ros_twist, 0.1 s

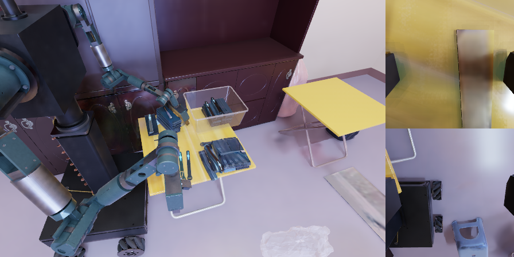R 426 -414 295, 0 -1 -100, 2 -100 1, 80. L 522 287 16, 29 18 -94, 49 -87 -1, 80. Camera 439 -738 920, 10 71 -69, 99 -14 0

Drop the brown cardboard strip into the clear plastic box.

right_twist: {linear: {x: 0.000, y: 0.000, z: 0.000}, angular: {x: 0.00, y: 0.00, z: 0.00}}
right_gripper: {position: 0.080}
left_twist: {linear: {x: -0.001, y: 0.004, z: 0.000}, angular: {x: 0.00, y: 0.00, z: 0.00}}
left_gripper: {position: 0.040}
